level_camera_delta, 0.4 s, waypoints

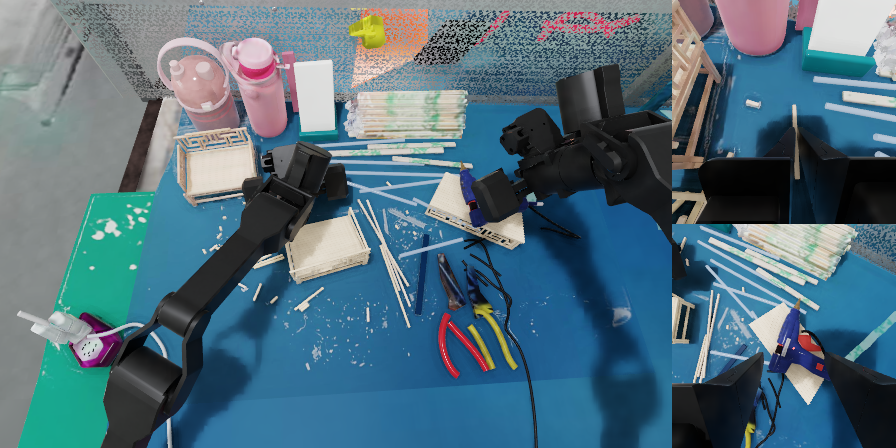R 264 556 290, -20 91 36, 88 1 47, 56. L -76 705 376, -4 71 70, 99 -8 14, 1. Camera 720, 0 93 37, 100 0 0

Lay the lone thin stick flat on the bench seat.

R500500500500500500501 L501493499499500500499
